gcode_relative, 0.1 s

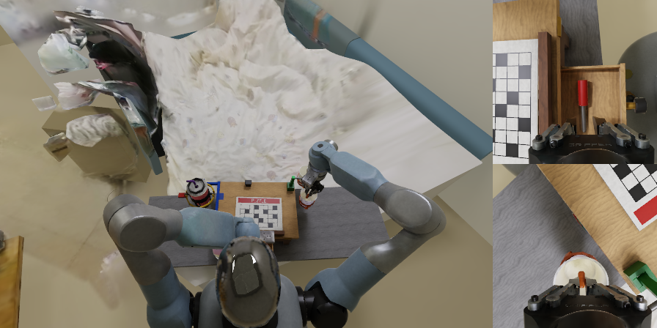R 447 -279 221, 0 0 -100, 67 74 1, 9. L 246 -27 195, 16 -10 -98, -98 7 -17, 24. Camera -92 0 1296, 56 -2 -83, -5 -100 -2

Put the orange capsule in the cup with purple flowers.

T1 G91 G1 X0.2 Y-0.3 Z-4.2 A0.0 B0.0 C0.0 S2.3
T2 G91 G1 X0.0 Y0.0 Z0.0 A0.0 B0.0 C0.0 S22.8
